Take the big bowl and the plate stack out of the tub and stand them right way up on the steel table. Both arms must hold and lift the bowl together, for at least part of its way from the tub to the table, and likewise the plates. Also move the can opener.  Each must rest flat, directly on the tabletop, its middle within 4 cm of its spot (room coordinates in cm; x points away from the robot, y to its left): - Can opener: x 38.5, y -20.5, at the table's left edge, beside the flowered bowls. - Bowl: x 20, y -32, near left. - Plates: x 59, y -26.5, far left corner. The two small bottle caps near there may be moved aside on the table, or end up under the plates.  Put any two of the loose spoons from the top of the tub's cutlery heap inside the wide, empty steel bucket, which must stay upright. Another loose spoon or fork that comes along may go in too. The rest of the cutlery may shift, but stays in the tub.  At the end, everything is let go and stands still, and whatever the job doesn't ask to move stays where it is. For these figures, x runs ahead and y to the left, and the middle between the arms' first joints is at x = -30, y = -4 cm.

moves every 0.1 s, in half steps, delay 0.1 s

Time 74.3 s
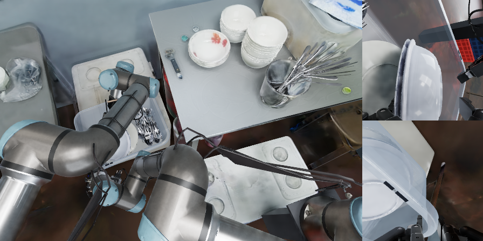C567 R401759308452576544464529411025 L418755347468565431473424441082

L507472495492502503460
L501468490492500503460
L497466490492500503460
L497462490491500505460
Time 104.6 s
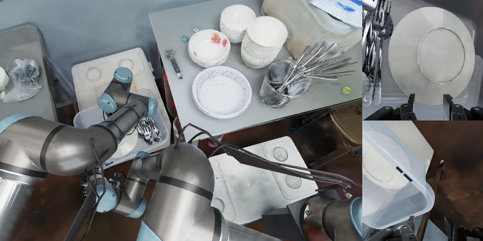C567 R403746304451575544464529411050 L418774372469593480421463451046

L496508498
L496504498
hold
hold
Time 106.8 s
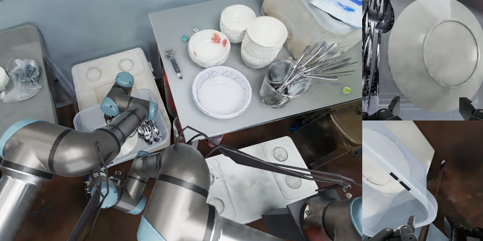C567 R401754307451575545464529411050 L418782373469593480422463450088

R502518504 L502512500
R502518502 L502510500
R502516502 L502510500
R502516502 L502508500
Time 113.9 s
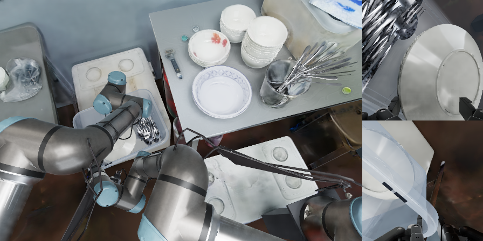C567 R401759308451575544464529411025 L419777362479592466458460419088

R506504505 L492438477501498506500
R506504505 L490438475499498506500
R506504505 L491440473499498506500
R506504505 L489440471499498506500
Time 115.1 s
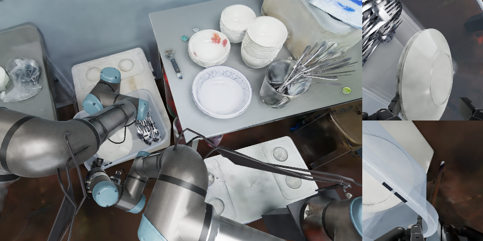C567 R400759308451575544465529411025 L416756353476593471462463415088

R505504507 L484460454510498501500
R505504507 L485460452510498501500
R505504507 L483462450508498501500
R505504507 L483464450508498499500
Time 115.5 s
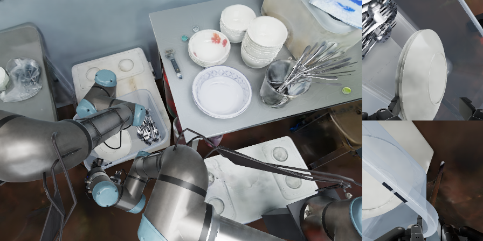C567 R400759308451575544465529411025 L415750349476594476463468413088

R505504507 L483466448508498499500
R505504507 L483468448508498499500
R505504507 L481470446508496499500
R505504507 L481472446506496501500
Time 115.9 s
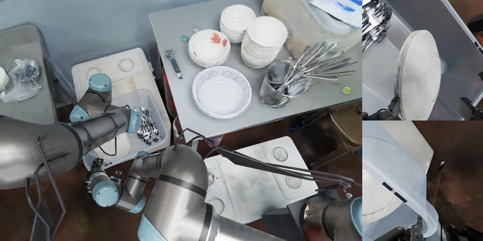C567 R401759308451575544465529411025 L413746344477595480463472411088

R505504507 L481474444502494500500
R505504507 L481474444500494500500
R505504507 L481478446498494500500
R505504507 L483480448496494500500
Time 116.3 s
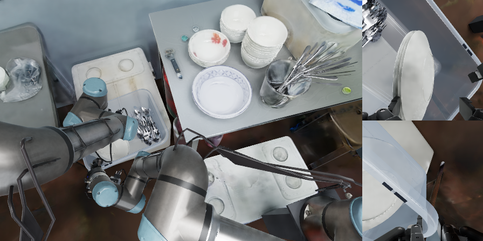C567 R401759308451575544465529411025 L412742339478596481465474410088

R505502507 L484484454496494500500
R505502507 L486486456496494500500
R505502507 L486488458496496500500
R505502507 L486490462
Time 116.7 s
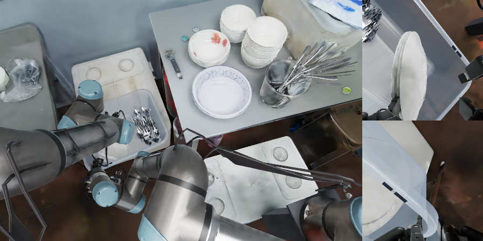C567 R401759308451575544465529411025 L411739334479596480467474409088

R505502507 L487492469496498500500
R503502506 L489494471
R503502506 L491494473496498500500
R503502506 L491496473
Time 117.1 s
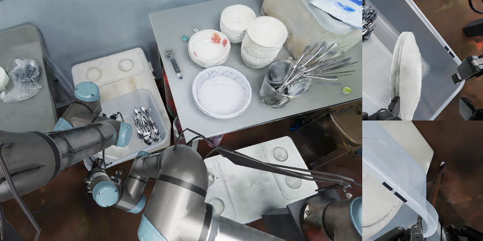C567 R401759308451575544465529411025 L410738331479596479468473409088

R503502506 L490496475496496500500
R503502506 L490496477
R503502506 L492498481
R503502506 L492498481
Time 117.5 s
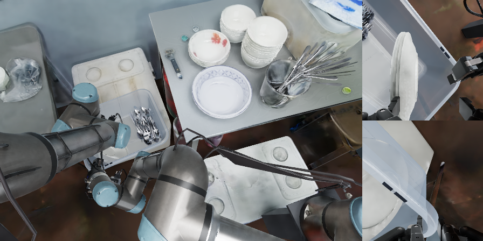C567 R401759308451575544465529411025 L409737329480596478469473409088

R503502506 L494498481
R503502506 L494498481498498498500
R503502506 L494498483
R503502506 L493498485
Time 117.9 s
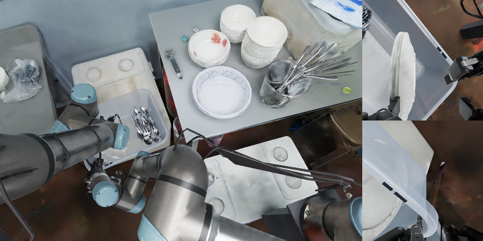C567 R401759308451575544465529411025 L409737328481596478470473409088

R503502506 L493498485
R503502506 L495498487
R503502506 L495498487
R503502506 L495498487
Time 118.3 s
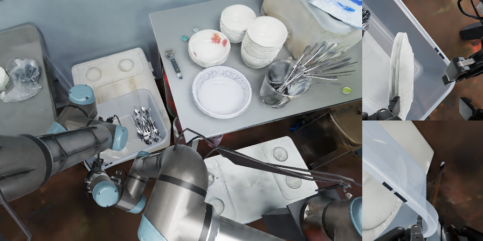C567 R401759308451575544465529411025 L408736327481596478470473409088

R503502506 L495498489498500500500
R503502506 L495498489
R503502506 L495500489
R503502506 L495500487
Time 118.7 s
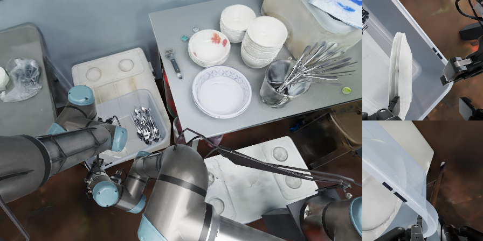C567 R401759308451575544465529411025 L408736326481596477470473409088

R504502504 L495500487
R504502504 L495500487498500500500
R504502504 L495500489
R504502504 L497500492
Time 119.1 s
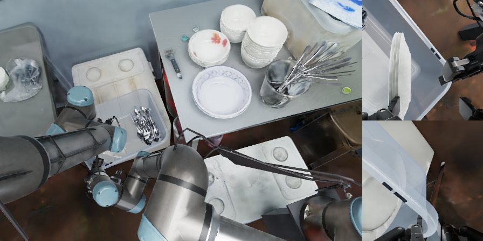C567 R401759308451575544465529411025 L408736325482596477470472409088

R504502504 L497500494
R504502504 L496500496
R504502504 L500500500
R504502504
R504502504 L500498500
R504502504 L500496502
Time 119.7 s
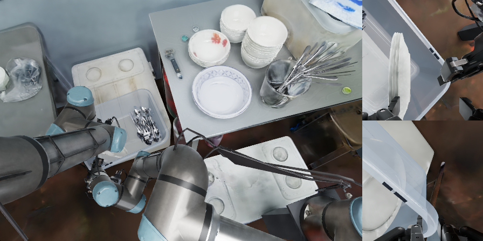C567 R401759308451575544465529411025 L408736324482595477470472409088

R504502504
R502502504
R502502504
R502502504
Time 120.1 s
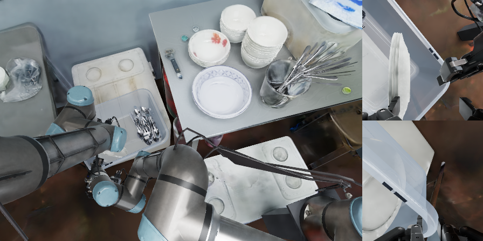C567 R401759308451575544464529411025 L408736324482595476470471409088

R502502504
R502502502
R504504502
R504504502
R504504502
R504504502 L500490502
R502504502 L500482502
R502504502 L505482513496500498500
R502504500 L510484523490500495500
R502504498 L513488531484500494500
R502504498 L516492540481500492500
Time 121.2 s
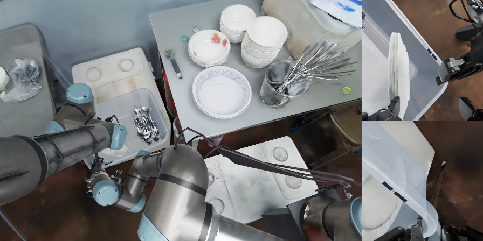C567 R401759309451575545464529411025 L408734326483595474470470410088

R502504498 L516496540479500494500
R502504498 L516496542477500492500
L511498531482500494500
L508508523488500497500
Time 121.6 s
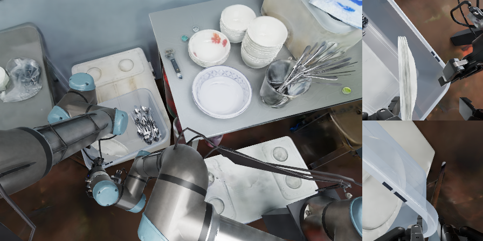C567 R401759309451575545464529411025 L410733330485593465469462413088

L505516513494500497500
L503524508
L504528504
L504528504
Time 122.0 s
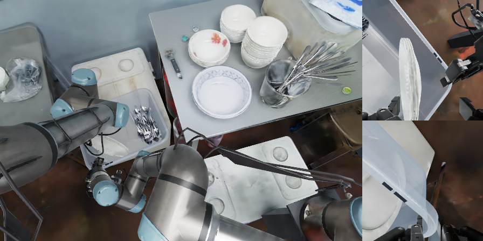C567 R401759309451575544464529411025 L411735332486592463469460414088

L504526504
L504524504
L504522504
L504520504
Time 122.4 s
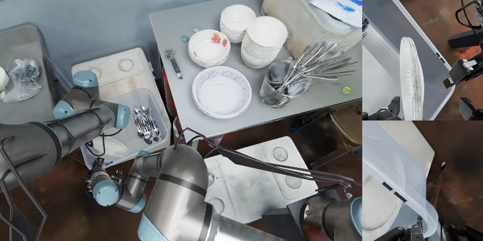C567 R401759309452575544464529411025 L411738332486592463469460414088

L504518504
L504518504
L502516502
L502514502
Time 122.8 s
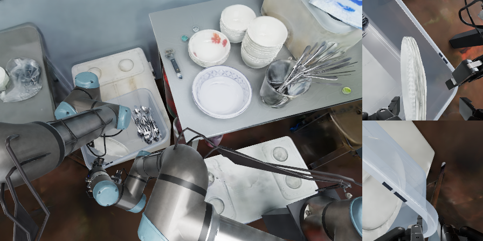C567 R401759309452575544464529411025 L411740332487592463469460414088

L502512502
L502512502
L502510504
L504510504
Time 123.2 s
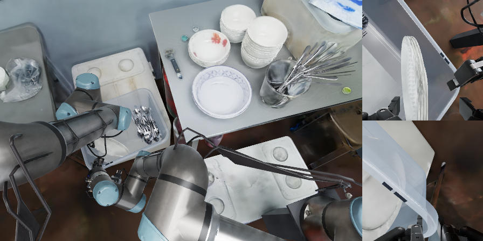C567 R401759309452575544464529411025 L411742332487592463469460414088

L504508504
L504508502
L502508502
L502508502
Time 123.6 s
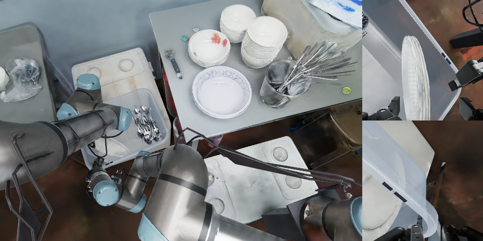C567 R401759309452575544464529411025 L412743332487592463469460414088

L502508502
L502508504
L502510504
L504508504
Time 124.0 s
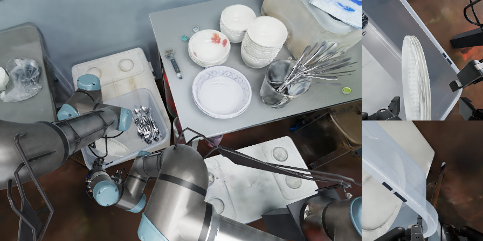C567 R401759309452575544464529411025 L412744332487592463469460414088

L502506502
L502504502
L502502502
hold
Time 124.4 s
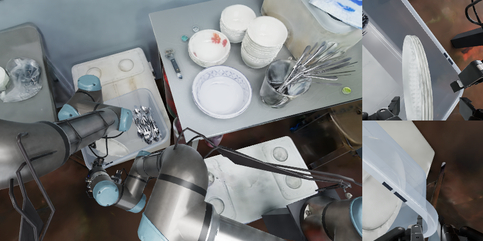C567 R401759309452575544464529411025 L412745332487592463469460414088

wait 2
L506500501498498502460
L508500501496494502460
L510500499494490501460
L512498497492488501490
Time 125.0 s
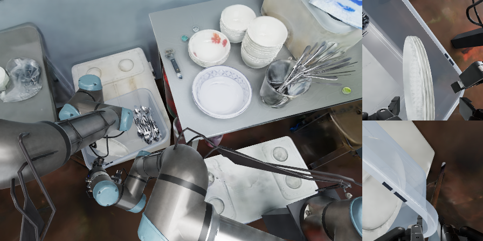C567 R401759309452575544464529411025 L413745333487591462470460414076

L508498497494490501460
L506498497496494502460
L502500498498496502460
L500500498498498502460
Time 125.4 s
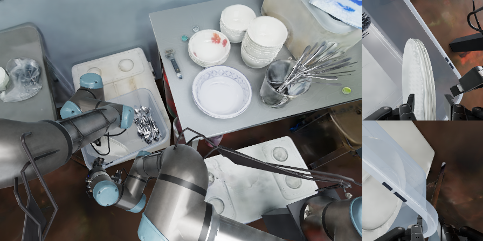C567 R401759309452575544464529411025 L414744332488591459473458413039

L500498498500500500462
L500498498500500500476
L501474508500500500483
L504452517500500500483
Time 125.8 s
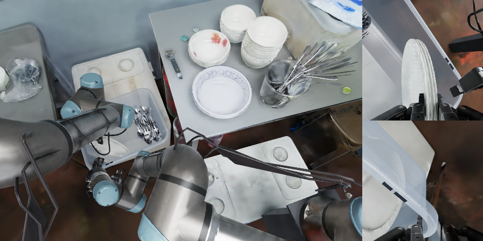C567 R401759309452575544464529411025 L414745332488590459474457413018

L500430520505514492483
L494416521512526485490
L488410519519538476490
L482410514521546472490
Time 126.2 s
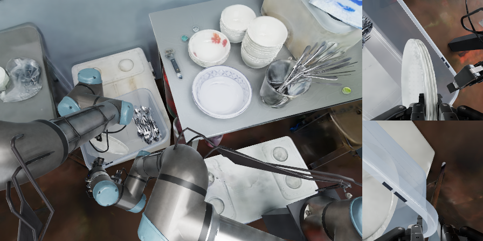C567 R401759309452575544464529411025 L414737334488592462467460415018

L479410512523550468490
L479410512525552468490
L479408510525554468490
L479408510525554468490
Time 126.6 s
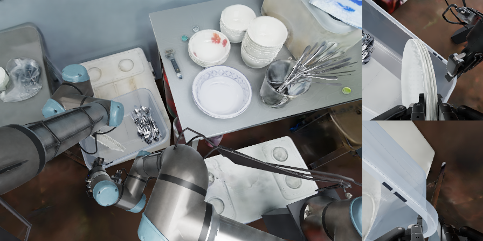C567 R401759309452575544464529411025 L412726336494596473445474421018

L479408510525554468490
L479408510525554466490
L479408510525554466490
L477408510527554467490
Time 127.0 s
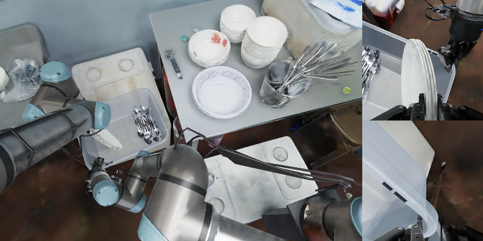C567 R401759309452575544464529411025 L409716337502598483426490434018

L477408510527554467490
L477408510527554469490
L483428506520542476490
L489450505514528483490
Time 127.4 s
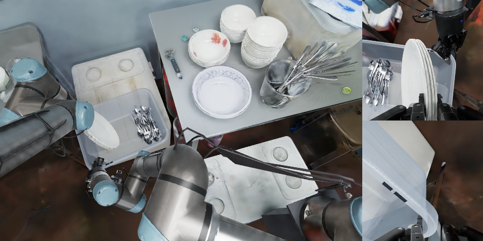C567 R401759309452575544464529411025 L407705338513599492413507452018

L494470503509516491490
L496482504505508494490
L498490502
L498492502
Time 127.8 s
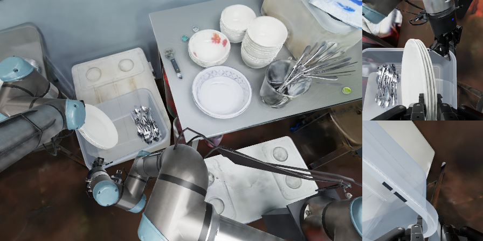C567 R401759309452575544464529411025 L406702338516598494410512458018

L498494502
L498496502
hold
hold
